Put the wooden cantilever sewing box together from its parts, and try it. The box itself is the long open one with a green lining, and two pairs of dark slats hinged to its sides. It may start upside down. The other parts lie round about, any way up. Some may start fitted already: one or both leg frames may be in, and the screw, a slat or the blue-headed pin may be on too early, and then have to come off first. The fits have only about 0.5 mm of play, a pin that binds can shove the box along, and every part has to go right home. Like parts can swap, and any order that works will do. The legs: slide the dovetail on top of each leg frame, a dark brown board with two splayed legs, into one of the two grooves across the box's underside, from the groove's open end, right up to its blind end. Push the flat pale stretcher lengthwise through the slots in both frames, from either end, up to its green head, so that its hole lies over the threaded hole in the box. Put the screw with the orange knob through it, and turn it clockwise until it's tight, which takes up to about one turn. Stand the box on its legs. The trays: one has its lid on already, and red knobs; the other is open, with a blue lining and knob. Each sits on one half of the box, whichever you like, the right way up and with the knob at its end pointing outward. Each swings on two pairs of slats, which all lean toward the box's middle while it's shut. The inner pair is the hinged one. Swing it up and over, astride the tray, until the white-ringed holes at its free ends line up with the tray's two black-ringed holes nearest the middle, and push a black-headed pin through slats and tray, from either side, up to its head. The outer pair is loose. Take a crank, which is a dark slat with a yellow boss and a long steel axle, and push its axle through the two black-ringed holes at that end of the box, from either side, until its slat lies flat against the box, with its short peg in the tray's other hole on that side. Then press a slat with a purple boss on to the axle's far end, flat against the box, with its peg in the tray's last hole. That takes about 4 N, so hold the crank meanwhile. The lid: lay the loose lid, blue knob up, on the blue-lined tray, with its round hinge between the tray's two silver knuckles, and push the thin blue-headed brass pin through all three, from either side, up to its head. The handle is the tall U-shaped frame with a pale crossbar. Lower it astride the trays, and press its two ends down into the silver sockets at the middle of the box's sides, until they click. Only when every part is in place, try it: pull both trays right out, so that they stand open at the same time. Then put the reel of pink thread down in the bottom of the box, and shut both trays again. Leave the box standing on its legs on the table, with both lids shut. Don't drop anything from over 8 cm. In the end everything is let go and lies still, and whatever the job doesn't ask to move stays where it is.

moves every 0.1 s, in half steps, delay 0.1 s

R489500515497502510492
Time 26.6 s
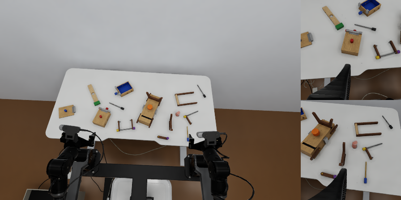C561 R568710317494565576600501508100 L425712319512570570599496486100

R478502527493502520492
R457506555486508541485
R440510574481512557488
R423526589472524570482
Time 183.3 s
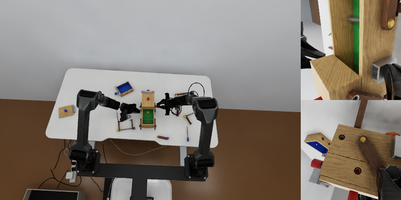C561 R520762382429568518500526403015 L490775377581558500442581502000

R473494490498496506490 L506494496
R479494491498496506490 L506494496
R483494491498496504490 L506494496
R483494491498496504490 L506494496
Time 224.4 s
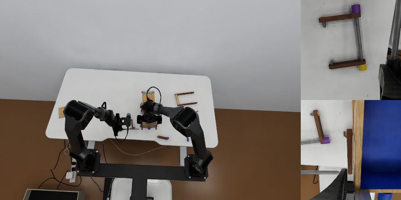C561 R506759351498600501600502502099 L459775344513599492502492400015

R523396509531452514500 L506506502
R535410512539440516500 L504506502
R537422516545434519500 L504506502
R531424522549430521500 L504504502
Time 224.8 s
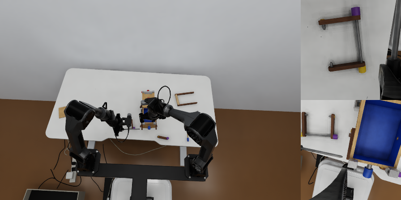C561 R509743351487598515596509526099 L460776344513599492502492400015

R529430524547436519500
R525436523543442520500
R517452517533456516500
R511462515525466513500
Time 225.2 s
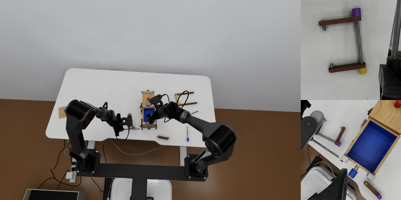C561 R514732354467590530580509560099 L460776344514599492502492400015

R505478510514482507500
R502490508508490504500
R502496506
R502500506
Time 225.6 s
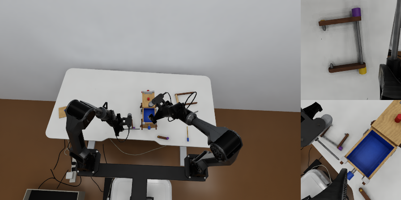C561 R515728355460586532572508569099 L460776344514599492502492400015

R502500506
R502500506
R502500506
hold
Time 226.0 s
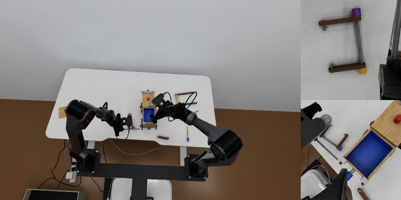C561 R515728355460585533572507569099 L460776344514599492502492400015

hold
hold
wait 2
L502500502498498500490
hold
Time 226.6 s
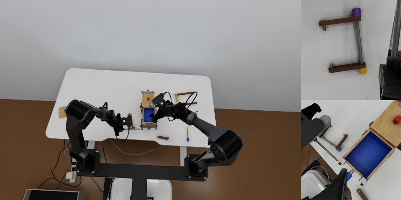C561 R515728356459585533572507569099 L460776344514599492502492400015

L502500500
L508500498
L514500497
L518500497
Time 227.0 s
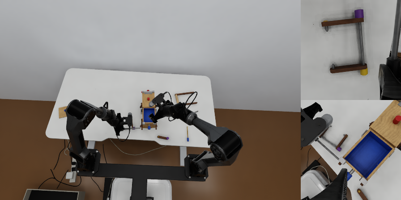C561 R515728356459585533572507569099 L461776345514599493504492400015

L518500497
L518500499
L520500501
L516498501
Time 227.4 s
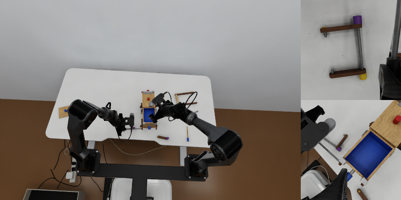C561 R515728356459585533572507569099 L464776344513599492503492400015

L510498501
L502492502
L498486502
L494478504502500500490
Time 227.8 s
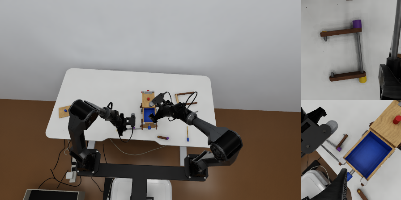C561 R515728356459585533572507569099 L465776344513599492503492400015

L490470505
L488466509
L484468507
L486476505
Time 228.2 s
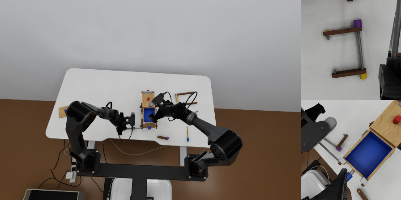C561 R515728356459585533572507569099 L465773345513599493502493400015

L490484505
L494490502
L496490502
L498490502
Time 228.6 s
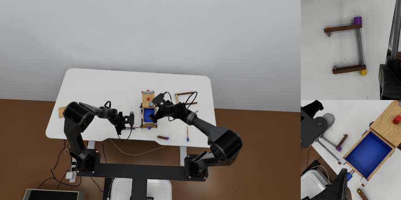C561 R515728356459585533572507569099 L464772345513599493502492400015

L496492502
L498494502
L498496502
hold
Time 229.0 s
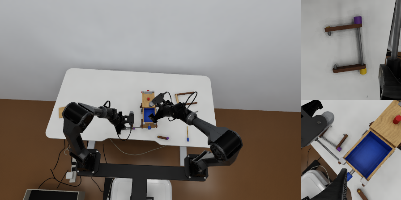C561 R515728356459585533572507569099 L463771345513599493503492400015

hold
hold
hold
R504516508496498504484 L502500500502500500490
R509534514493496510484 L504498500
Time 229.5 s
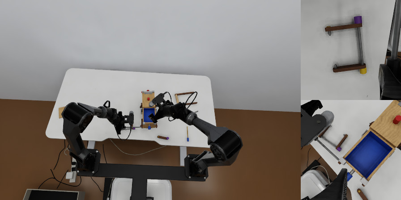C561 R515729356459585533572508569092 L463770345513599493503492400015

R515562525487494519465
R513554519489494517473
R516570527487490523486
R522594539482488531460 L502494502
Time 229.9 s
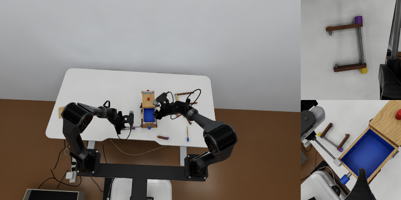C561 R518737360451583527569518570058 L463770346513599493503493400015

R531624550474482542460 L500488504
R527636553471480550460 L501478512502498500490
R523628557473480554476 L501472518
R511616555475480552492 L499468526504500500490
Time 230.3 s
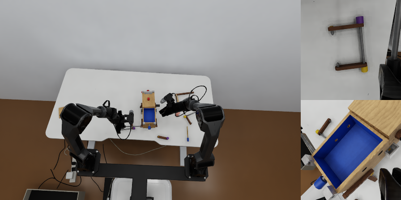C561 R525759369435575511560542568004 L463768347513599494503494400015

R503606550477480547500 L498468532
R479560525484486533500 L496470536
R462520502491488521500 L496474540504498500490
R465492490497490512500 L497478544
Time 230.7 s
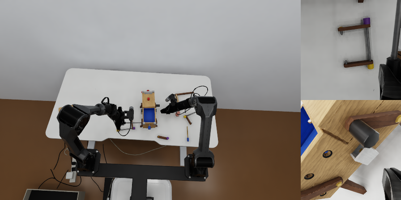C561 R527778378421561499547561565000 L463763351513599495502495400015

R471484490498492508500 L497482546
R481486491498496508500 L499490548504498500490
R486486493498496506500 L499496548
R488486493498496506500 L501504546502500502490
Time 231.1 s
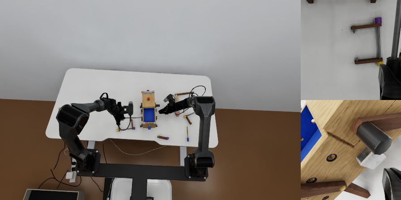C561 R524778377420560497544561566000 L463760359513599498504497400015

R488486493498496506500 L501510548502500502490
R490488495498496506500 L501516546504502500490
R494492496 L501520544
R496496498 L500520536
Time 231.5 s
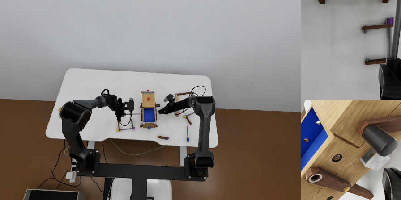C561 R523777376419558496542563566000 L463761365513599499503498400015

L500520530502498500490
L501516520
L501512514
L501510510
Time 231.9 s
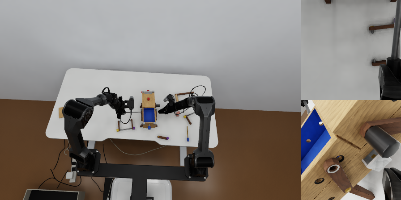C561 R523776376418558496541563566000 L463763368513599499502499400015

L500510508
L500510508
L500510508
L500508504
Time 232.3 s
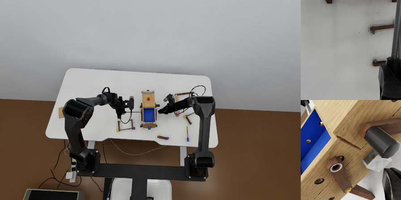C561 R523776376418557496541563566000 L463764369513599500503499400015

L500504502
hold
hold
hold
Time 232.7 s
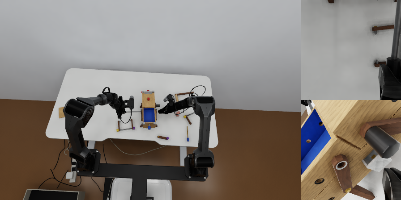C561 R523776376418557496541563566000 L463764370513599500504500400015

hold
L502500500
L506500500
L510500499
L510500499
L510498499
L508498498
L506498498
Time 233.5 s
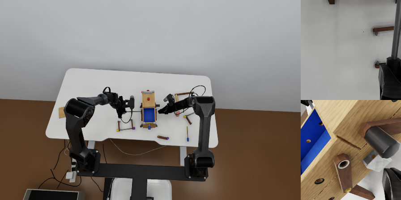C561 R523776376418557496541563566000 L463764370513599500504500400015

L504498498
L504498498
L504498498
hold
hold
